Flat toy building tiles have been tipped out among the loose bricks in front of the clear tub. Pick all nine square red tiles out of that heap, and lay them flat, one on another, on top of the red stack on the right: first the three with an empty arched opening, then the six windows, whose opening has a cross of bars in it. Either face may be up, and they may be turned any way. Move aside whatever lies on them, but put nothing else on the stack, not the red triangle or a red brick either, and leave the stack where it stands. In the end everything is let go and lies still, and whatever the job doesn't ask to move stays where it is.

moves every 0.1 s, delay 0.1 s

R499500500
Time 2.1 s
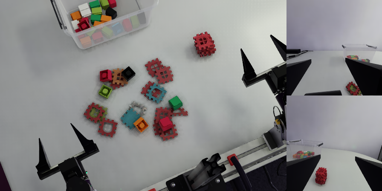C574 R577791374459502591591490541088 L440796313456506590590500544088

R497499498498498500500
R493497497495496499500
R490496496492495498500
R487494496490494497500
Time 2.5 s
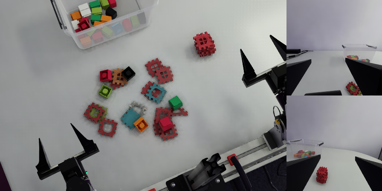C574 R576791373458505590590490543088 L440796313456506590590500544088

R483494495488493496500
R480493495486492496500
R477493494484490495500
R474493495483489493500
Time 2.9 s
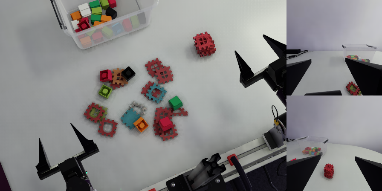C574 R570788371451520585586494551088 L440796313456506590590500544088

R471493495482489492500
R467495495481489491500
R463496495481488489500
R460498495481488487500
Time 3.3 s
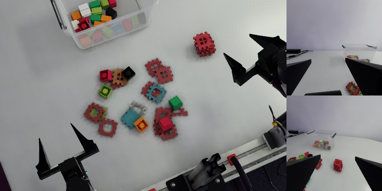C574 R560785369444543571578499562088 L440796313456506590590500544088

R457501494481488486500
R455505493481488485500
R453509491481488484500
R451512489482488483500
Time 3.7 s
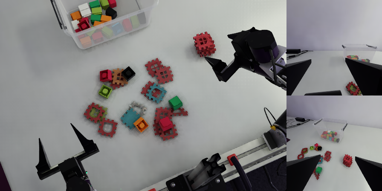C574 R546784367445567550569503572088 L440796313456506590590500544088

R450516486483488482500
R450520482485488482500
R452523479486489481500
R455526476487489481500
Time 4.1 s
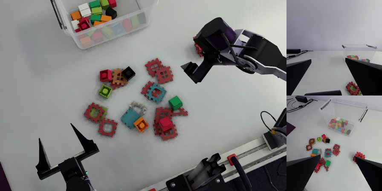C574 R528790361458587525558505581088 L440796313456506590590500544088

R457528475489490481500
R461531473490490481500
R465532472492491482500
R470532472493492484500
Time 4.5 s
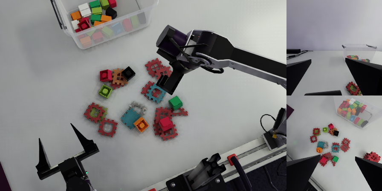C574 R514798352477597509550503587088 L440796313456506590590500544088

R475530473494492485500
R480527475495493486500
R483524477496494488500
R487521480497495490500
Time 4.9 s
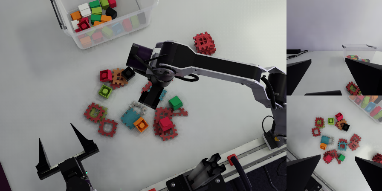C574 R507806344491600503543501590088 L440796313456506590590500544088

R491517484498497493500
R495511489499498495500
R498506494499499497500
R499502497
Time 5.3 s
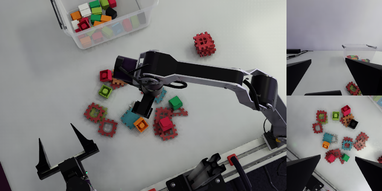C574 R505811340499600500540500592088 L440796313456506590590500544088

R499501498
R500501498
R500502498
R500501498
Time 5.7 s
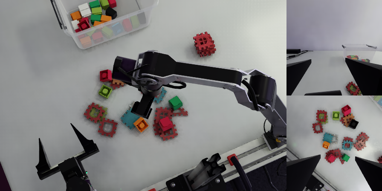C574 R504811340499600500540500592088 L440796313456506590590500544088

hold
hold
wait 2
R490507497501498501500
R466525488503493504500
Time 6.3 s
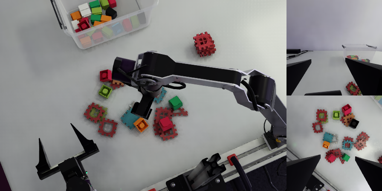C574 R504812339500600500539500592088 L440796313456506590590500544088

R440547475504488508500
R429565462504485508500
R437569458504486506500
R459555466503490504500
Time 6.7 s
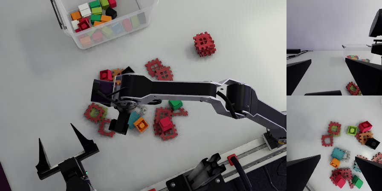C574 R482826331487599505527499596088 L440796313456506590590500544088

R483530482501495501500
R496510495
R497499502
R497498502
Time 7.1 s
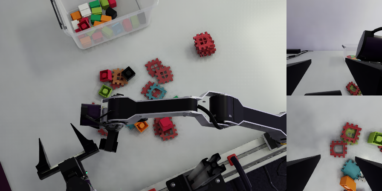C574 R475838323486599505520498598088 L440796313456506590590500544088

R498498502
R498498502
R499498502
R500499502
hold
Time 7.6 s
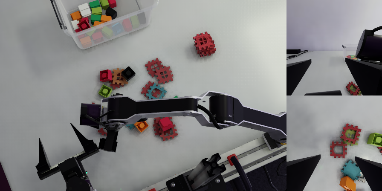C574 R474837323485599505520498598088 L440796313456506590590500544088

hold
hold
hold
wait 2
R497510501500500500476
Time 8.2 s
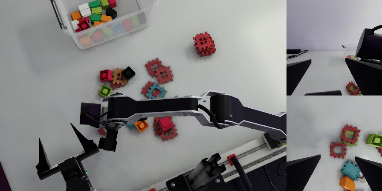C574 R474837324485599505520498598088 L440796313456506590590500544088

R494520501501500501476
R495527503501501500488
R499530505
R502522504
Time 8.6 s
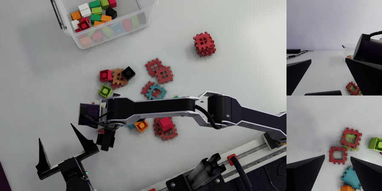C574 R471841324482598506521498598065 L440796313456506590590500544088

R503513502
R503506500500501499469
R501504499500500500469
R501502499500500499483
